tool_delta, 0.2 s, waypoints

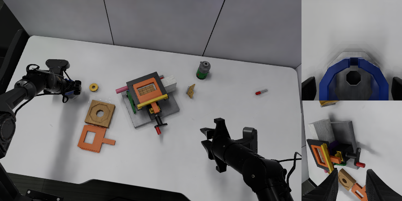R 160 654 159, -31 79 54, 11 59 -80, 31. L -332 833 397, 1 95 30, 100 0 -5, 89. Camera 870, 0 92 38, 100 0 0

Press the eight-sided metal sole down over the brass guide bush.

R500500500500500500501 L502500509500500500501
